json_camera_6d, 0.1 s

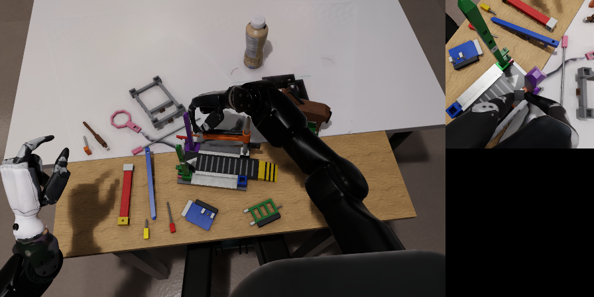R -66 -51 845, -38 69 62, -62 -68 38, 11, tips -1 98 169, -1 133 177, -14 100 120, -32 100 120, -50 102 118. L -300 -7 618, 54 -76 36, -53 -64 -56, 26, tips -1 100 164, -4 143 174, 7 102 116, 26 106 115, 44 111 111. Camera 872, 0 -45 -90
{"right": {"position": [-0.066, -0.051, 0.845], "rotation": [-0.684, 0.243, -0.687, -0.625, -0.682, 0.381], "gripper": 0.011, "thumb": [-0.001, 0.098, 0.169], "index": [-0.001, 0.133, 0.177], "middle": [-0.014, 0.100, 0.120], "ring": [-0.032, 0.100, 0.120], "little": [-0.050, 0.102, 0.118]}, "left": {"position": [-0.300, -0.007, 0.618], "rotation": [-0.654, -0.114, 0.747, -0.528, -0.639, -0.560], "gripper": 0.026, "thumb": [-0.001, 0.100, 0.164], "index": [-0.004, 0.143, 0.174], "middle": [0.007, 0.102, 0.116], "ring": [0.026, 0.106, 0.115], "little": [0.044, 0.111, 0.111]}}

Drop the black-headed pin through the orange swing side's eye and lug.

{"right": {"position": [-0.065, -0.049, 0.851], "rotation": [-0.690, 0.247, -0.681, -0.620, -0.687, 0.379], "gripper": 0.000, "thumb": [-0.001, 0.098, 0.169], "index": [-0.001, 0.133, 0.177], "middle": [-0.014, 0.100, 0.120], "ring": [-0.032, 0.100, 0.119], "little": [-0.050, 0.102, 0.118]}, "left": {"position": [-0.300, -0.007, 0.618], "rotation": [-0.654, -0.115, 0.748, -0.527, -0.639, -0.560], "gripper": 0.030, "thumb": [-0.001, 0.100, 0.164], "index": [-0.004, 0.143, 0.174], "middle": [0.007, 0.102, 0.116], "ring": [0.026, 0.106, 0.115], "little": [0.044, 0.111, 0.111]}}
